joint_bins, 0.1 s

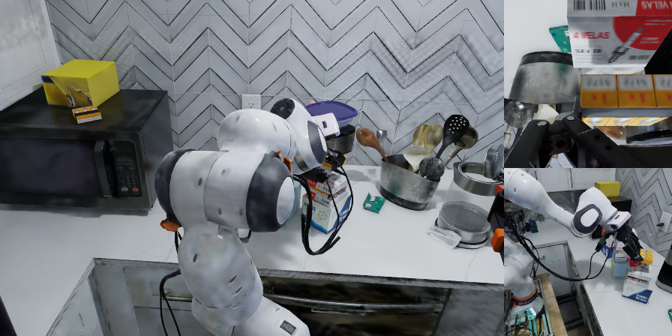R joints -38 -21 11 -139 -31 161 46, 523 -272 247, 49 -52 -70, 73 68 1, 74. Camera -502 21 835, 86 -5 -51, -5 -100 1

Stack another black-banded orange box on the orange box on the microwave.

128 128 128 128 128 128 128 99
